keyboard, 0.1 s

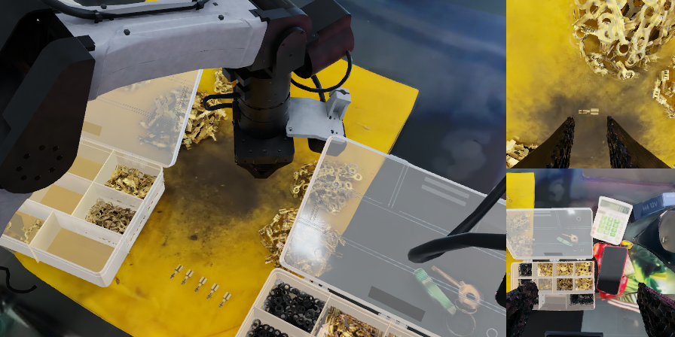R 234 433 166, 24 88 41, 86 0 -51, 94. L 5 710 456, -2 100 0, 5 0 -100, 33. Camera 739, -1 85 53, 100 1 0

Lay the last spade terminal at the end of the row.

L> f2
